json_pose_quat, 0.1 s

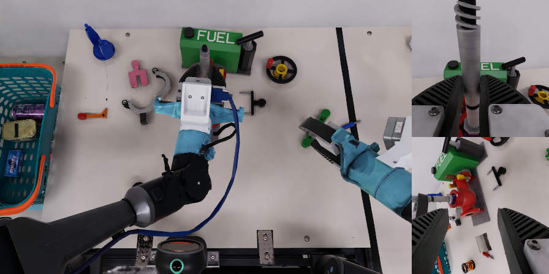R 259 -210 198, 68 45 -59, -30 -57 -77, 53. L 394 -9 191, 97 -12 -23, -13 -99 0, 18. Camera 106 -15 709, 28 1 -96, 0 -100 -1
{"right": {"position": [0.259, -0.210, 0.198], "rotation": [0.361, -0.841, 0.294, -0.276], "gripper": 0.053}, "left": {"position": [0.394, -0.009, 0.191], "rotation": [0.038, 0.782, -0.051, 0.620], "gripper": 0.018}}

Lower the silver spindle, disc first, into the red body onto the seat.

{"right": {"rotation": [0.361, -0.841, 0.293, -0.275]}, "left": {"position": [0.394, -0.008, 0.189], "rotation": [0.036, 0.782, -0.049, 0.620], "gripper": 0.000}}
